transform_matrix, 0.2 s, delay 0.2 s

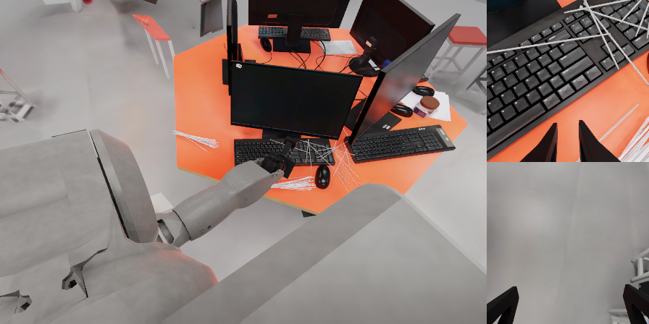R 594 -289 151, 78 -8 -63, 0 -99 13, 89. L 500 439 82, 63 30 -72, 41 -91 -2, 18. Base. Head 58 58. Camera 80 82 875, 30 47 -83, 84 -54 0
right matrix: 0.631 0.002 0.776 0.594 0.101 -0.992 -0.080 -0.289 0.770 0.129 -0.626 0.151; gripper: 0.089
left matrix: 0.660 0.408 0.631 0.500 0.279 -0.913 0.298 0.439 0.698 -0.020 -0.716 0.082; gripper: 0.018
base: 0.000 0.000 0.000
head: 1.020 1.004

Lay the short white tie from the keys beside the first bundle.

right matrix: 0.630 0.001 0.776 0.594 0.099 -0.992 -0.080 -0.289 0.770 0.128 -0.625 0.151
left matrix: 0.548 0.638 0.541 0.564 0.447 -0.770 0.454 0.423 0.707 -0.007 -0.708 0.072; gripper: 0.019
